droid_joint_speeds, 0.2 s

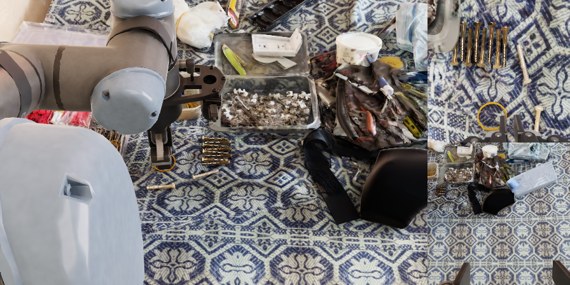R joints -71 -54 -111 -78 82 16, 375 -305 470, 47 1 -88, 1 -100 -1, 88. L joints -91 -133 -81 -58 89 81, 700 97 32, -4 -1 -100, -99 -12 4, 11. Camera 158 -8 769, 62 3 -79, 3 -100 -1

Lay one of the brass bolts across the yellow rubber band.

[0.00, 0.00, 0.00, 0.00, 0.00, 0.00, 0.00, 0.01, 0.00, 0.04, -0.24, -0.03, 0.10, 0.87]
